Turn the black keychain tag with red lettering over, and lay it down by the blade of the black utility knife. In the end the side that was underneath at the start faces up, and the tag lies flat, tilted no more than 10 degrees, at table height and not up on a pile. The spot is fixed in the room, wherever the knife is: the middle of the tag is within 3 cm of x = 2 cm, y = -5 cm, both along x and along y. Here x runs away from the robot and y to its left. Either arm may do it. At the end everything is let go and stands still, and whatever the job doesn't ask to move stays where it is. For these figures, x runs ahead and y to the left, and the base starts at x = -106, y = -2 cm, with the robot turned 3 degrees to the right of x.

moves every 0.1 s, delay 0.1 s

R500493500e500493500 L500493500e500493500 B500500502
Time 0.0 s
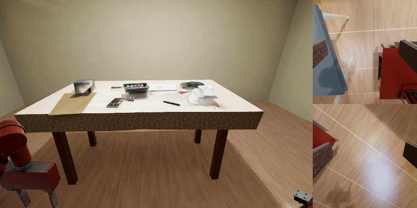C523 R603625316496597522579490560094e643603288 L399633339500600500600500494094e380608303 E500523

R501486500e500485500 L499488499e499487499
R501483500e499484497 L499486499e500484497
R501483500e498484493 L499486499e501482493
R501482499e499481493 L499484499e501480493
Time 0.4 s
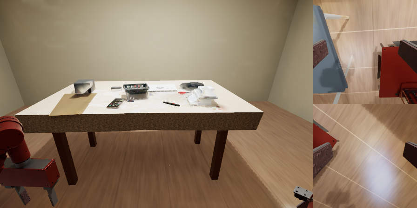C523 R602622316496597522579490560094e644601290 L399630339500600500600500494094e380607305 E500523

R502482499e499481494 L499485499e501481495
R501483500e498483492 L499486500e501481493
R501481500e498481493 L499484499e501479493
R501481500e498481494 L500484498e501480494
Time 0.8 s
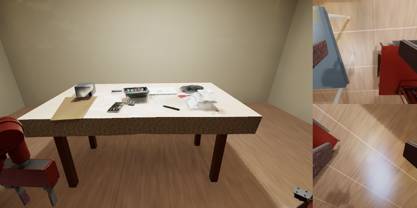C523 R602623316496597522579490560094e644601289 L399631339500600500600500494094e380607305 E500523

R501481499e499481496 L500484498e500481496
R502483500e498483493 L499485500e501481494
R501481500e498481494 L499484499e501480494
R501481499e499481496 L499484499e500481495
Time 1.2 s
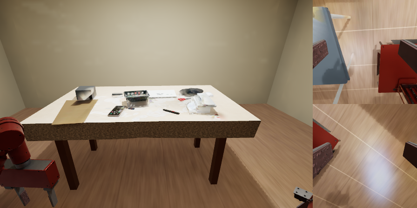C523 R602623316495597522579490560094e644601289 L399631339500600500600500494094e380607304 E500523

R501483499e498483493 L499486499e501481493
R501481500e498481493 L499484499e501480493
R501481500e499481495 L499484499e501480495
R502483500e498483492 L499485499e502481493
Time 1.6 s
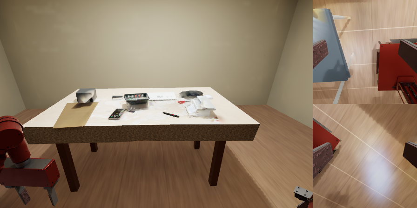C523 R602622316495597522579490561094e644600290 L399630339500600500600500494094e380606305 E500523

R501481499e498482492 L499484499e501480493
R501481499e498481494 L500485499e501480494
R501483500e498483491 L499486499e501481492
R501482500e498482491 L499484498e501479492
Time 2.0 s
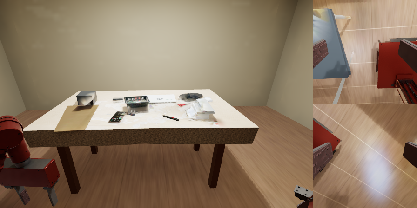C523 R602622316495597522579490561094e644600290 L399630339500600500600500494094e380607305 E500523

R501481500e498482493 L499484499e501480494
R501481499e499481495 L499484499e501481495
R502483500e499483492 L499485499e501481494
R502481500e498482493 L500484499e501480493
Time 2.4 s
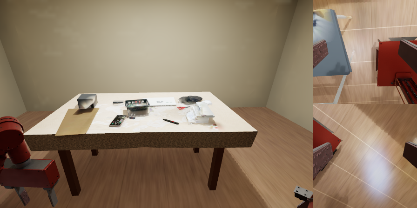C523 R602622316495597522579490560094e644600290 L399631339500600500600500494094e380607305 E500523

R501481499e498481495 L499484499e500480495
R501484500e498484492 L499487499e501482493
R501490500e498489492 L499492499e502488493
R501496499e499495495 L499498499e501494495
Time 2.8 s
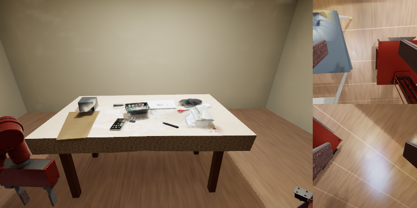C523 R603623316496597522579490560094e644601289 L399631339500600500600500494094e380607305 E500523

Re499499496 L500502499e500498495
Re498499496 L499502499e500498495
Re499499496 L499502499e501499495
L499502499
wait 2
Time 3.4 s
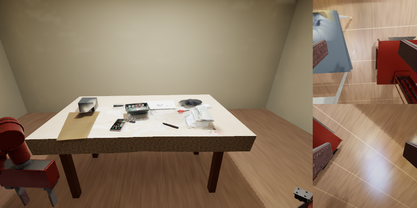C523 R603623316496597522579490560094e644601289 L399631339500600500600500494094e380607304 E500525

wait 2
E500637
E500637
E500591
E500525
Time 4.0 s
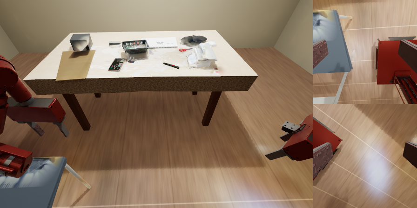C547 R602617313496597522579490561094e643595286 L398626335500600500600500495094e380601300 E500545

hold
hold
R492496503500498504460 L502497502500508500464
R484494505499496507460 L504495504500515500464
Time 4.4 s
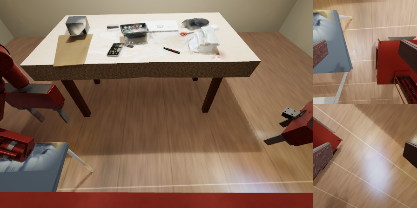C550 R602616313495597522578491561086e643595286 L399625335500600500600500492086e379600300 E500550

R474491507499495511469 L508494507500523500480
R467488509499493514487 L511492508500531500500e479476507
R462486511499492516494 L514491508500535500500e478471508
R459485512499492518500e491504504 L517491508499537500500
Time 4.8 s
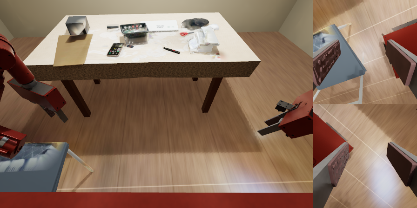C550 R590612317476595520573505568049e640596288 L403623337499600500589500454059e375594302 E500550

R459485512500492518500e490507502 L519491508500537500500
R460485512501492518500 L522491508500538499500
R459485511501492518500 L525492506500538499500
R459485511501492518500 L527493505500537500500e509482511
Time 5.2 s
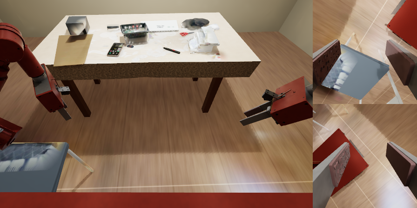C550 R572606323448584515560523577048e635599290 L411620340499600499548500412059e375586307 E500550

R459485512502492519500 L529494505500537500500e513483512
R459485512502493519500e475518499 L531494505500538500500
R459485511502494519500e472518499 L534494504500538500500
R459484511503494519500 L536494502500538500500
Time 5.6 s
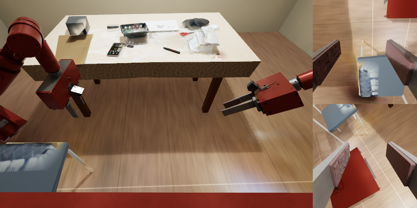C550 R554599328425566510542534584048e626606290 L424617342499600499491499400059e382579311 E500550

R459485511503494519500 L539495501500538500500
R459485511503494519500 L540495501500538499500e534495508
R460484512504495519500 L543496500500537499500e538497507
R459484512504496519500 L545497499500537500500
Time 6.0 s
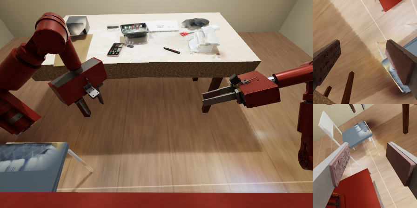C550 R537592333409541506523538589048e614613288 L442615342500600499436499423059e394575315 E500550

R460484511504496519500 L549497498500538500500
R459483511504496519500 L550497498500538500500
R466486510503498516500 L544498498500532500500e542497499
R471489508503499514500 L537498498500526500500e538501496
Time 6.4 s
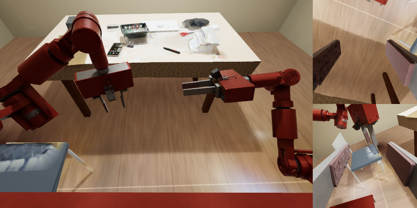C550 R520586339401514503508536593048e601617286 L462614342500600500405500470059e409571317 E500550

R479492505502499510500 L529499497500518499500
R486494503501499507500 L520499497500513499500
R493496502501499504500 L510499499500506500500
R498498501 L503499500
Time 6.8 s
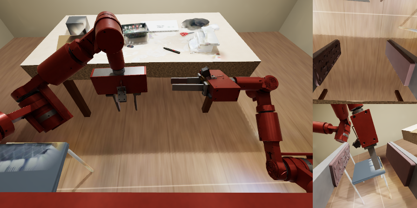C550 R512583341400500501501534594048e594619284 L472615340500600499400500495059e420570316 E500550

R500500500
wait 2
B505501500
B510501500
B515502500
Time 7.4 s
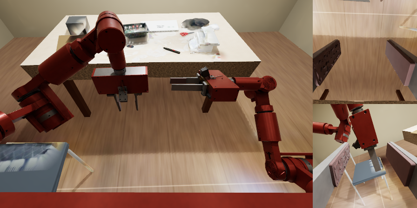C550 R512583341400500501501534594048e593619284 L473614340500600499400500496059e420570316 E500550

B517502501
B518503500
B518503500
B518503500
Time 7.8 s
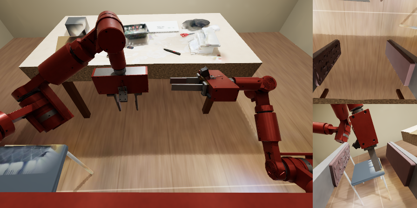C550 R512583341400500501501534594048e593619284 L473614340500600499400500496059e420570316 E500550

B518503500
B518503500
B518503500
B518503500
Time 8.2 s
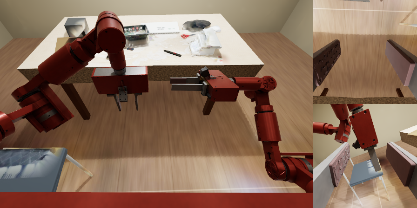C550 R512583341400500501501534594048e593619284 L473614340500600499400500496059e420570316 E500550

B518503500
B518503500
B518503500
B518502500
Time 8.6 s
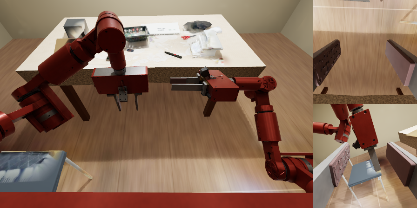C550 R512583341400500501501534594048e593619284 L473614340500600499400500496059e420570316 E500550

B518502500
B518502500
B518503500
B518503500
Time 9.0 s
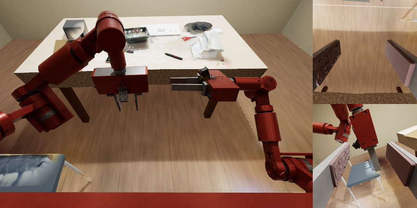C550 R512583341400500501501534594048e593619284 L473614340500600499400500496059e420570316 E500550

B518503500
B518503500
B518503500
B518503500
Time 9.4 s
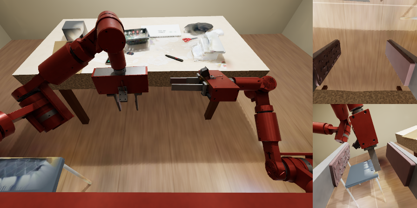C550 R512583341400500501501534594048e593619284 L473614340500600499400500496059e420570316 E500550

B518503500
B518503500
B518503500
B518503500
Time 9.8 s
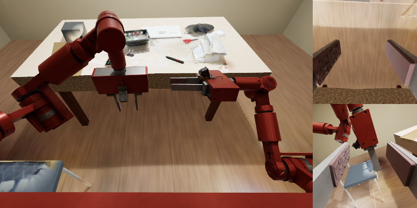C550 R512583341400500501501534594048e593619284 L473614340500600499400500496059e420570316 E500550

B518503500
B518503500
B517502500
B517502500
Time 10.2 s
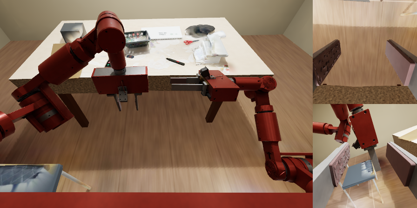C550 R512583341400500501501534594048e593619284 L473614340500600499400500496059e420570316 E500550

B518502500
B518503500
B518503500
B518503500
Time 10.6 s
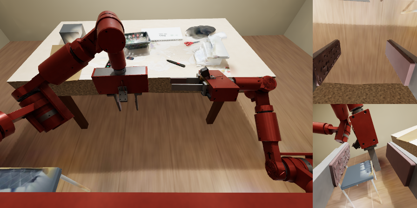C550 R512583341400500501501534594048e593619284 L473614340500600499400500496059e420570316 E500550

B518503500
B518503500
B518503500
B518503500
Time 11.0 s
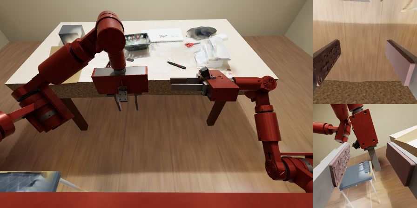C550 R512583341400500501501534594048e593619284 L473614340500600499400500496059e420570316 E500550

B518503500
B518503500
B518503500
B518503500
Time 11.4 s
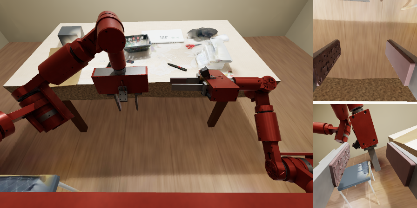C550 R512583341400500501501534594048e593619284 L473614340500600499400500496059e420570316 E500550

B518502500
B518502500
B518502500
B518503500
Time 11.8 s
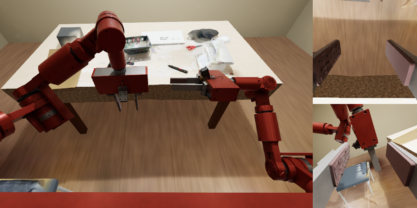C550 R512583341400500501501534594048e593619284 L473614340500600499400500496059e420570316 E500550

B518503500
B518503500
B518503500
B518503500
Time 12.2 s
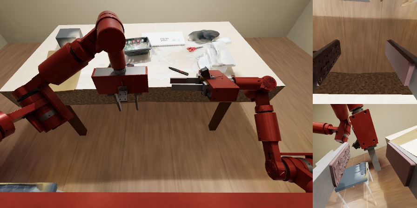C550 R512583341400500501501534594048e593619284 L473614340500600499400500496059e420570316 E500550

B518503500
B518503500
B518503500
B518503500
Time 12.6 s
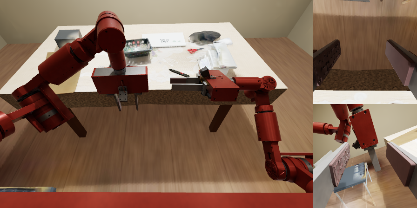C550 R512583341400500501501534594048e593619284 L473614340500600499400500496059e420570316 E500550

B517503500
B517503500
B517503500
B518502500
